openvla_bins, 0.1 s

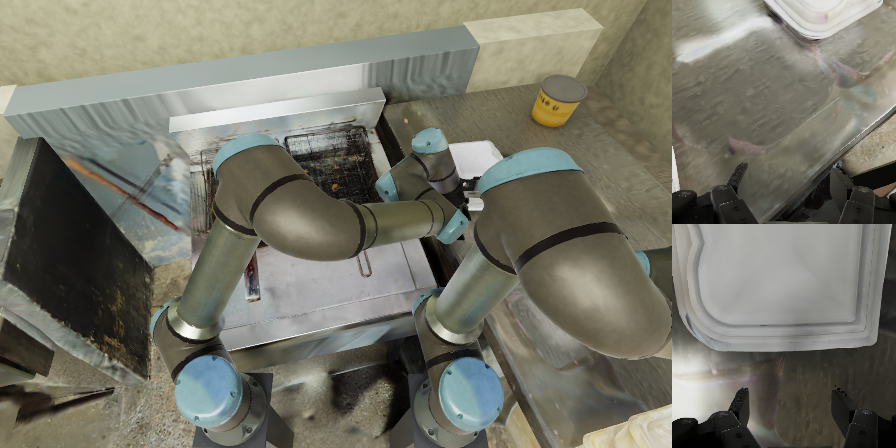R 676 259 891, 6 70 71, 97 -21 13, 69. L 354 12 1069, 46 66 59, -40 75 -52, 69. Camera 982, -1 -57 -82

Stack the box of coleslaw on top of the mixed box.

128 130 130 128 128 128 200 128 128 128 128 128 128 200
